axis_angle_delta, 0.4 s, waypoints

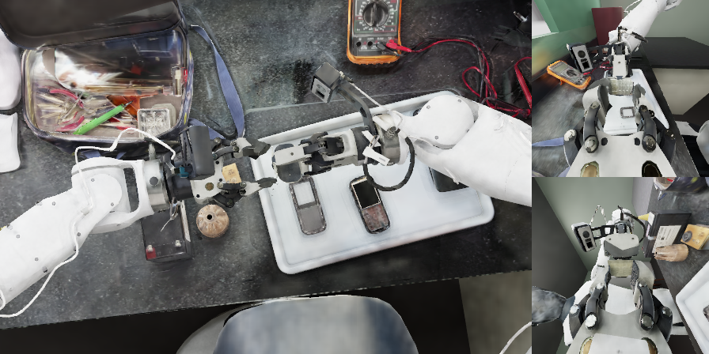R 389 -24 190, -8 100 1, 0 0 -100, 36. L 385 -6 189, 8 -100 0, -100 -8 0, 39. Camera 192 17 1148, 18 -2 -98, -11 -99 0

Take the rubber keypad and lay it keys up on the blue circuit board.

right position: 0.0 0.0 0.0; gripper: 2.9
left position: 0.0 0.0 0.0; rotation: -0.90 -0.20 -0.39 0.1; gripper: 5.3
